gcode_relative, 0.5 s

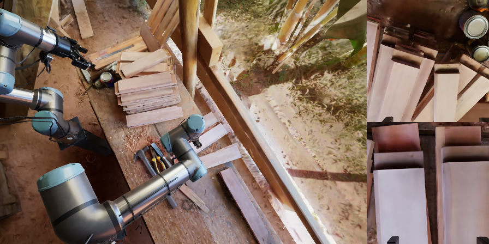R 631 -126 108, 0 4 -100, 0 100 4, 81. L 375 367 402, 46 1 -89, 0 100 0, 88. Camera 481 -303 1100, 15 27 -95, 87 -50 0

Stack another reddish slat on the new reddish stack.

T1 G91 G1 X3.3 Y-6.9 Z0.2 A-0.5 B0.1 C0.6 S80.8
